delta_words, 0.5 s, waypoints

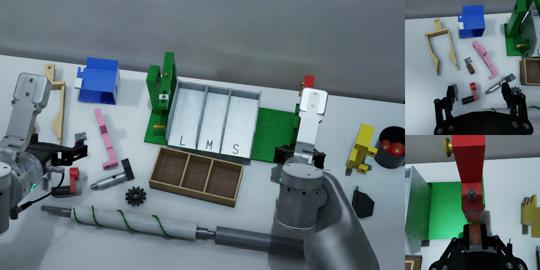R 179 974 518, 16 71 69, 98 -4 -18, 16. L -240 857 466, 10 71 70, 99 0 -15, 71. Camera 1043, 0 87 49, 100 0 0

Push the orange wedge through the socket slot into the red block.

R right 1 up 1 away 7 tipaway 0 close 16 L right 0 tipaway 0
